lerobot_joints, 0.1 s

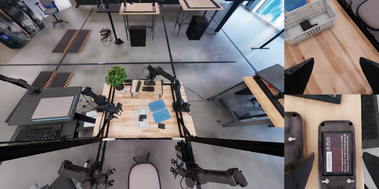R joints -41 125 124 -72 -11 -35, 296 -75 193, 3 34 -94, 100 -8 0, 72. L joints -32 57 58 -57 -1 -1, -136 245 232, -29 -47 -83, -85 52 0, 72. Camera -311 12 1051, 44 0 -90, -1 -100 -1
{"right_j1.pos": -40.6, "right_j2.pos": 125.2, "right_j3.pos": 124.0, "right_j4.pos": -72.2, "right_j5.pos": -11.2, "right_j6.pos": -35.1, "right_grip.pos": 90, "left_j1.pos": -31.8, "left_j2.pos": 57.0, "left_j3.pos": 58.1, "left_j4.pos": -57.0, "left_j5.pos": -0.7, "left_j6.pos": -1.0, "left_grip.pos": 90}

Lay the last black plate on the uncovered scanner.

{"right_j1.pos": -36.5, "right_j2.pos": 121.3, "right_j3.pos": 123.0, "right_j4.pos": -76.9, "right_j5.pos": -8.3, "right_j6.pos": -30.8, "right_grip.pos": 91, "left_j1.pos": -31.8, "left_j2.pos": 57.0, "left_j3.pos": 58.1, "left_j4.pos": -57.0, "left_j5.pos": -0.7, "left_j6.pos": -1.0, "left_grip.pos": 92}
